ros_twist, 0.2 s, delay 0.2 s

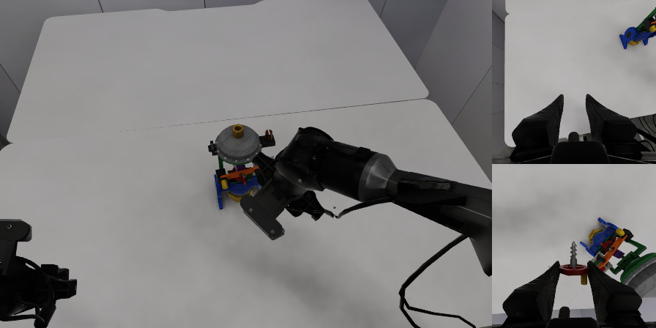R 344 -56 143, 33 2 -94, 72 64 26, 44. L 220 319 176, 50 -5 -87, -11 -99 0, 36. Camera 14 44 688, 60 -6 -80, -10 -99 0

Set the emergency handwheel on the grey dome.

right_twist: {linear: {x: 0.069, y: 0.000, z: 0.125}, angular: {x: -0.26, y: -0.50, z: 0.37}}
right_gripper: {position: 0.000}
left_twist: {linear: {x: 0.000, y: 0.000, z: 0.000}, angular: {x: 0.00, y: 0.00, z: 0.00}}
left_gripper: {position: 0.036}
